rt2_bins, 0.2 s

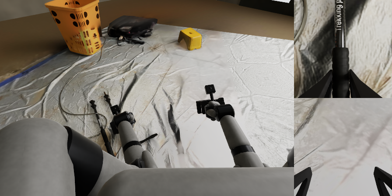R 600 -278 132, 76 -13 -64, 1 -98 20, 89. L 524 211 24, 43 22 -88, 45 -89 0, 24. Base. Camera 63 61 738, 70 0 -72, -1 -100 0

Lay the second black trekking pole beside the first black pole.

0 128 128 128 128 128 128 2 133 129 124 129 125 128 131 128 128 128
